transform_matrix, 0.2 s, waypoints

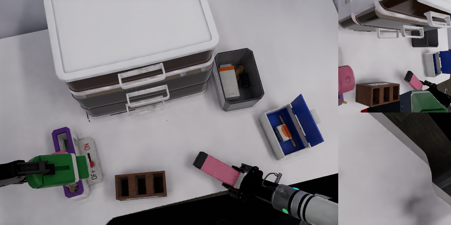R 215 -150 55, 48 52 -71, -74 68 0, 44. L 279 231 336, -1 -71 -71, -1 -71 71, 33. Camera 159 27 978, 27 -6 -96, -21 -98 0
right matrix: -0.480 -0.737 0.476 0.215 -0.522 0.676 0.520 -0.150 -0.705 0.001 -0.709 0.055; gripper: 0.044
left matrix: 1.000 -0.009 -0.013 0.279 -0.015 -0.706 -0.708 0.231 -0.003 0.708 -0.706 0.336; gripper: 0.033

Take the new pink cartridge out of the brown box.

right matrix: -0.480 -0.737 0.476 0.215 -0.520 0.676 0.521 -0.149 -0.706 0.003 -0.708 0.055; gripper: 0.000
left matrix: 1.000 -0.009 -0.014 0.279 -0.016 -0.706 -0.708 0.232 -0.004 0.708 -0.706 0.336; gripper: 0.000
